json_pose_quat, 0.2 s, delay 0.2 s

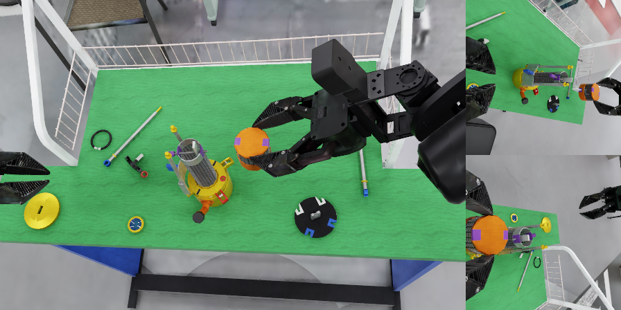R 438 -100 252, -3 87 -50, 100 -1 -9, 53. L 365 230 263, 26 -73 -64, -94 -33 0, 15. Camera 160 -200 874, 38 19 -91, 10 -98 -16
{"right": {"position": [0.438, -0.100, 0.252], "rotation": [0.378, -0.632, -0.593, -0.327], "gripper": 0.053}, "left": {"position": [0.365, 0.230, 0.263], "rotation": [0.246, 0.740, -0.522, 0.346], "gripper": 0.015}}

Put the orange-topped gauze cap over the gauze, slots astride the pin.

{"right": {"position": [0.438, -0.037, 0.290], "rotation": [0.377, -0.583, -0.639, -0.332], "gripper": 0.011}, "left": {"gripper": 0.016}}
